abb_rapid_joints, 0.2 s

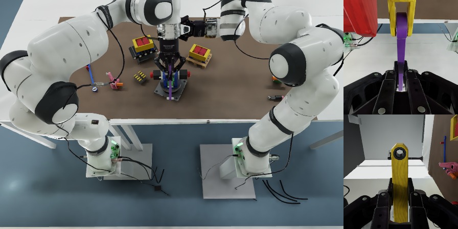R joints 24 4 -2 -125 105 107 -42, 481 32 295, -2 100 0, -1 0 -100, 23. L joints -5 -15 -43 -111 -29 79 -43, 198 29 295, -48 -2 -88, 2 -100 1, 10. Camera -294 6 982, 42 2 -91, 1 -100 -2
T_ROB_R: MoveAbsJ [24.0,3.8,-2.4,-125.4,104.6,107.1,-42.2], vmax, fine, tool0;
T_ROB_R: g_MoveTo 22.7;
T_ROB_L: MoveAbsJ [-4.8,-14.5,-43.3,-110.5,-28.7,79.1,-42.9], vmax, fine, tool0;
T_ROB_L: g_MoveTo 9.8;

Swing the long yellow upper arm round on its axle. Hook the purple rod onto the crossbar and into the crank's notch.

T_ROB_R: g_MoveTo 0.3;
T_ROB_L: MoveAbsJ [-5.8,-22.1,-43.0,-115.6,-27.9,84.3,-41.1], vmax, fine, tool0;
T_ROB_L: g_MoveTo 0.0;
